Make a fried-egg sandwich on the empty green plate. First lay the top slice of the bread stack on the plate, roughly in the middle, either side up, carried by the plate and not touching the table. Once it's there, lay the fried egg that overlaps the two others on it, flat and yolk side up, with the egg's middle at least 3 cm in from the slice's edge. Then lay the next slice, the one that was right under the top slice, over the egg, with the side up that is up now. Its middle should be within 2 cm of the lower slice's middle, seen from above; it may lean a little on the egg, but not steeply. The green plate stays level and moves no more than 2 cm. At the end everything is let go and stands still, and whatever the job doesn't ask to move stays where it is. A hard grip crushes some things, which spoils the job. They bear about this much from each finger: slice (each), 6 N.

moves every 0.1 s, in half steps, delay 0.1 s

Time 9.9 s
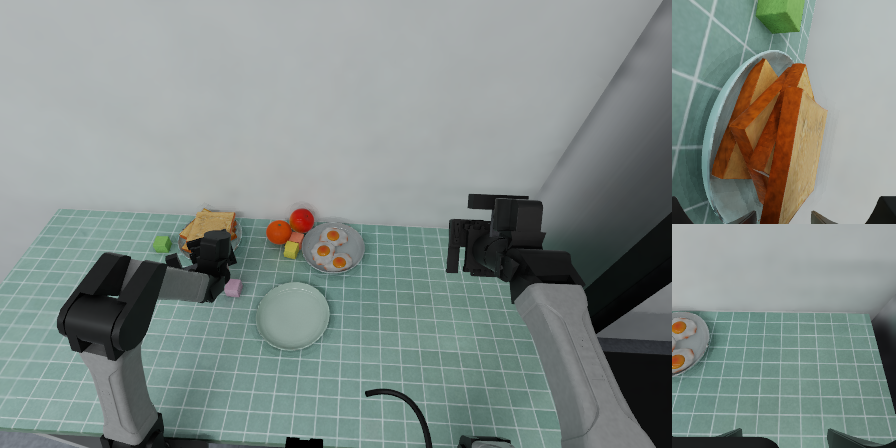C550 R575648352503569573600499497074 L432693399462545581481411540046

L500502498500498500473
L500502498500498500473
L500502498500498500486
L500502498500498500505
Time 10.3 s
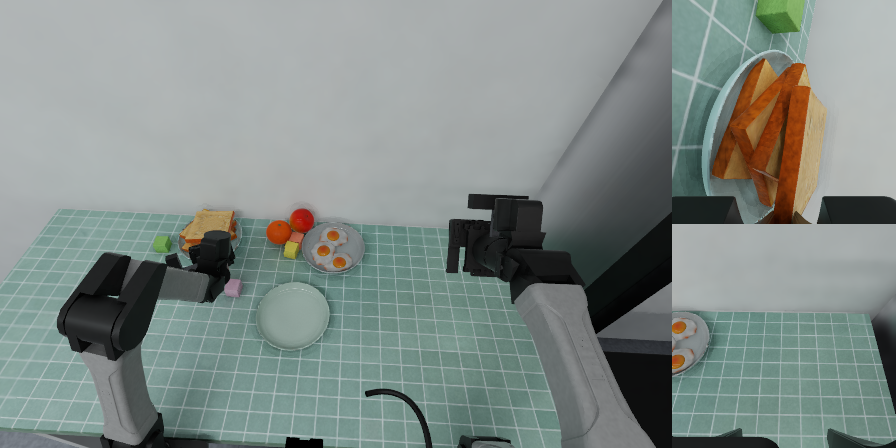C550 R575648352503569573600499497074 L432693399462545581481411540019

hold
hold
hold
L498494498506500504500
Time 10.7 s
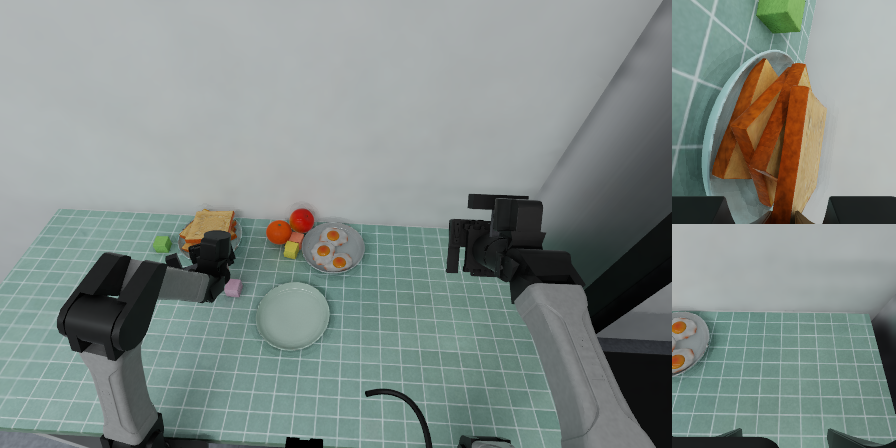C550 R575648352503569573600499497074 L432693399462545581480411540020

L496486498510500507500
L496478500519500511494
L496468506529500515494
L499458510533500516500
